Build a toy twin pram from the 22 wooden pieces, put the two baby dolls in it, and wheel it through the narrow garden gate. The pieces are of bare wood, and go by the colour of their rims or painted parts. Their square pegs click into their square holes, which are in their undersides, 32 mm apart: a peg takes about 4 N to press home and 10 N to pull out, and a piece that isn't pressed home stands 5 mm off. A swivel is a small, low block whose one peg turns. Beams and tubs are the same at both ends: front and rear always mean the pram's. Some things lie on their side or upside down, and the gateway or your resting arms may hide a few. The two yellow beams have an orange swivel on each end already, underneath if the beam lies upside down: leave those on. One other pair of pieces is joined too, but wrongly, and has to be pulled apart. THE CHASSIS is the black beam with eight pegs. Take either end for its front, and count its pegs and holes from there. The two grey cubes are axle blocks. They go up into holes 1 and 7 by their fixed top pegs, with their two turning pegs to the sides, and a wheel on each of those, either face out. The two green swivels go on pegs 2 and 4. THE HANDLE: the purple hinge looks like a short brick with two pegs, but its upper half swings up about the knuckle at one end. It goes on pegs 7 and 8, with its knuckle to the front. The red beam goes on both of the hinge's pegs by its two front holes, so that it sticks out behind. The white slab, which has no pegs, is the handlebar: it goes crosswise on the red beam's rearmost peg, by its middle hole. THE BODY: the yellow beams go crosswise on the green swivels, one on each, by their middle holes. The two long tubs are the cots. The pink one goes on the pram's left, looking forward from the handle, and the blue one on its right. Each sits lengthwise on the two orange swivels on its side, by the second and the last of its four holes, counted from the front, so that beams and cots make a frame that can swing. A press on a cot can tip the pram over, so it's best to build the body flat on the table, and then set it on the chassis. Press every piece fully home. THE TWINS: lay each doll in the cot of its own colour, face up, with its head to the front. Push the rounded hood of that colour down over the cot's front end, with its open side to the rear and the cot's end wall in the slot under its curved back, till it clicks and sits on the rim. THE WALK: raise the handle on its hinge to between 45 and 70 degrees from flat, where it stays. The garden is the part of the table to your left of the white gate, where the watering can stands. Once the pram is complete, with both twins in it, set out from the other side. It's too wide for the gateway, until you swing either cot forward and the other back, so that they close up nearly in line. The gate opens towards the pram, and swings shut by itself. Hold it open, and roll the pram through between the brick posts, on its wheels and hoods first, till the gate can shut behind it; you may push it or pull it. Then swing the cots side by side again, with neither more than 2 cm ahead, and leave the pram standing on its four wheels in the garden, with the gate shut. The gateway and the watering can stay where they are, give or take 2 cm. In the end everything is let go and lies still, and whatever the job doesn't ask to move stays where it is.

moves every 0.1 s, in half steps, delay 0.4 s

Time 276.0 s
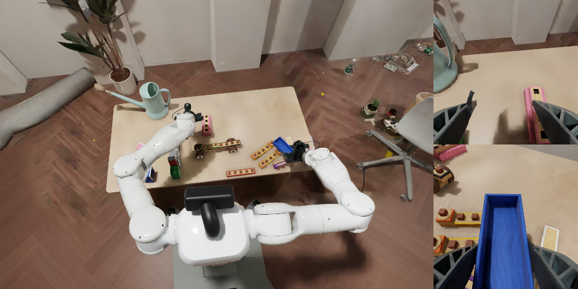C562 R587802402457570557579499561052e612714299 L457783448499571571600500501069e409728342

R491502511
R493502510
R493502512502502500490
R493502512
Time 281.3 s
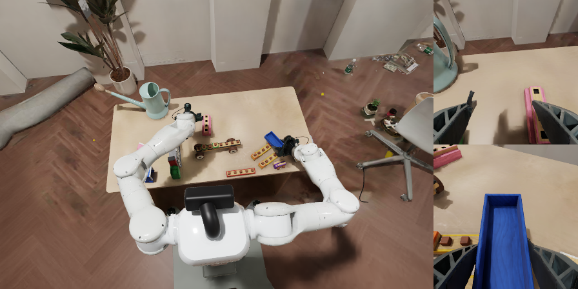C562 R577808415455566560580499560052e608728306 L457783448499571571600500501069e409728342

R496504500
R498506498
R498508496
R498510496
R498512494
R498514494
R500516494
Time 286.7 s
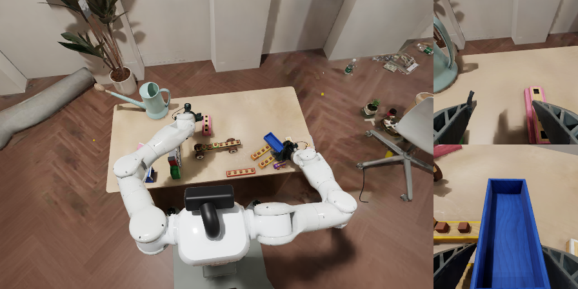C562 R577816412455566560580499561067e607731306 L457783448499571571600500501069e409728342

hold
R500480500 L522520504
R500462500 L544542507
R502468500 L538540501
R502472500 L534540502
R500470500 L540544507
R502466500 L554554502
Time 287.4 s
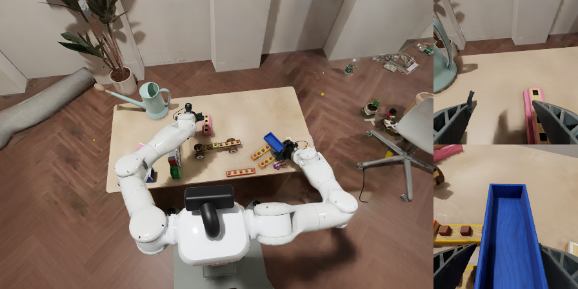C562 R577813412455566560579500561067e607730306 L460785449499570571600500502069e411729343

R502466500 L544554503
R504470500 L536550505
R502474502 L528544504
R502478500 L522534504e534522498
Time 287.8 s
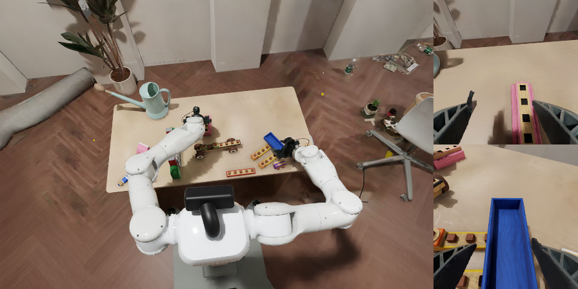C562 R577806412455566560579499561067e609725304 L470795450499571571600500501069e421733345

R500486500 L512522501e522518496
R502494500 L506522498
L502520500
L500520500
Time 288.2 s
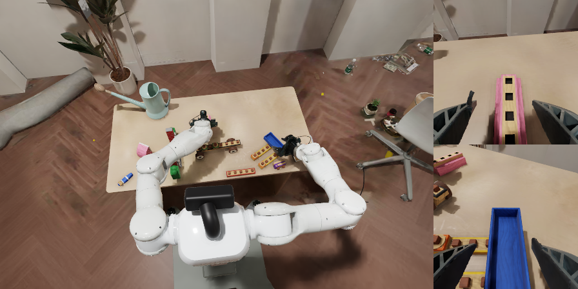C562 R577801412455566560579499561067e610722303 L476802451499571571600500501069e428736346

L500518498
L500518500
L502518500
L500516500
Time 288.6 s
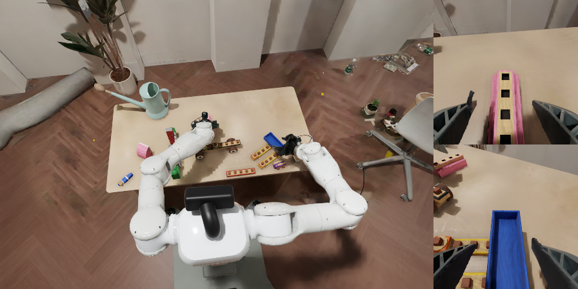C562 R577799412455566560579499561067e610721303 L477807451499571571600500501069e431739346

L500512498
L500508498
hold
hold
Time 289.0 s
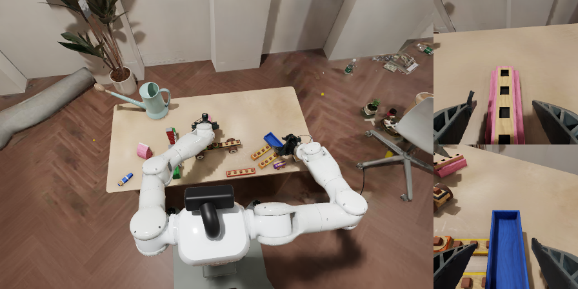C562 R577799412455566560579499561067e610721303 L477810451499571571600500502069e433740345

hold
L500518500
L500532500
L498528498
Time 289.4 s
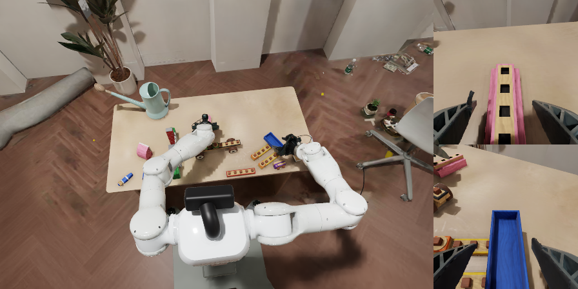C562 R577799412455566560579499561067e610721303 L477811451499571571600500502069e434740345

L498522498
L498520500
L498522498
L498518500
L500514500
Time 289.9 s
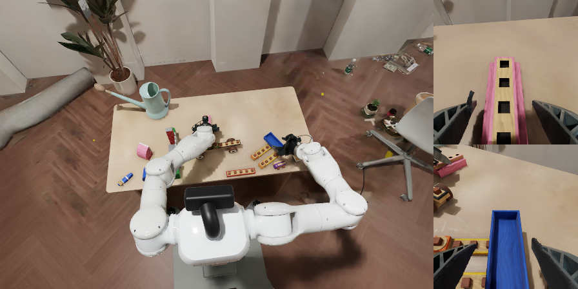C562 R577799412455566560579499561067e610721303 L477815451499571571600500501069e436742345

L500514500
L500514500
L500514500
L498508500500500500460
